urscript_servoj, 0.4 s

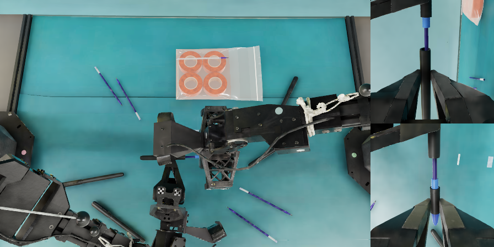R joints 3 11 11 0 59 -1, -19 -38 109, 0 15 -99, 100 4 1, 6. L joints -29 47 -3 73 107 -44, -31 33 103, 99 -10 1, 1 3 -100, 9. Camera -167 7 801, 30 0 -95, 1 -100 0
servoj([0.0549, 0.1969, 0.1917, 0.0085, 1.0272, -0.0141]) # right
rq_move(228) # right
servoj([-0.5142, 0.8133, -0.0472, 1.2806, 1.8650, -0.7750]) # left
rq_move(219) # left

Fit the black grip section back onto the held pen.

servoj([0.0538, 0.2288, 0.1389, 0.0091, 1.0469, -0.0164]) # right
rq_move(255) # right
rq_move(255) # left
